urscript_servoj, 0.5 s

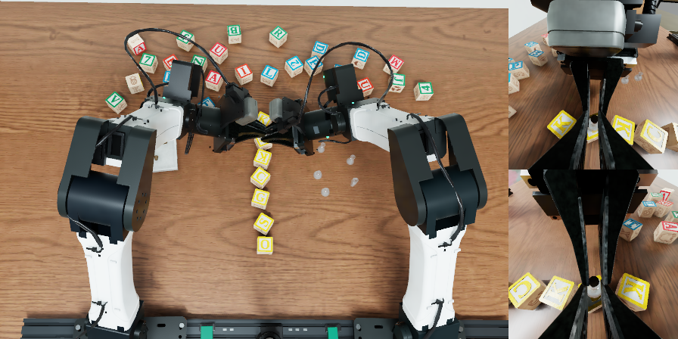R joints 15 128 75 -11 -62 -61, 394 4 46, -3 90 -43, 100 3 -1, 16. L joints -12 125 72 -11 63 58, 396 20 66, 2 -91 -41, -100 -4 4, 14. Camera 20 42 877, 34 -1 -94, 0 -100 2
servoj([0.2670, 2.2349, 1.3122, -0.1898, -1.0908, -1.0649]) # right
rq_move(210) # right
servoj([-0.2169, 2.1748, 1.2595, -0.1940, 1.1065, 1.0193]) # left
rq_move(216) # left

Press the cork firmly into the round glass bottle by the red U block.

rq_move(220) # right
servoj([-0.2212, 2.1497, 1.2527, -0.1736, 1.1072, 1.0192]) # left
rq_move(214) # left
